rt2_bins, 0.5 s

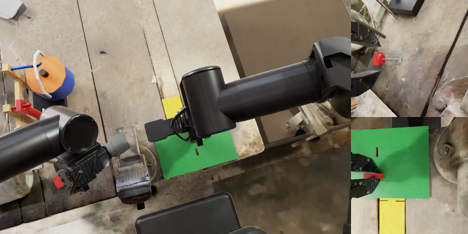R 355 -77 29, 2 0 -100, 100 0 2, 10. L 324 305 52, 6 51 -86, -92 -30 -24, 49. Camera 206 16 890, 24 -6 -97, -26 -97 0

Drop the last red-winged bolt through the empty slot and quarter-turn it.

0 128 128 128 128 127 128 181 128 128 128 128 128 128 135
